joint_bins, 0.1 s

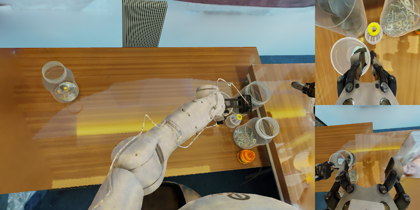R joints -64 8 57 -112 6 19 28, 467 -446 260, 71 0 -70, 0 -100 0, 111. L joints 34 -106 -23 -39 70 -35 -33, 419 -217 49, 9 -58 -81, -99 0 -11, 8. Camera 153 186 873, 35 -15 -93, -5 -99 14

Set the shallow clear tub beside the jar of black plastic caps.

128 128 128 128 128 128 128 238 128 128 129 130 129 128 130 0
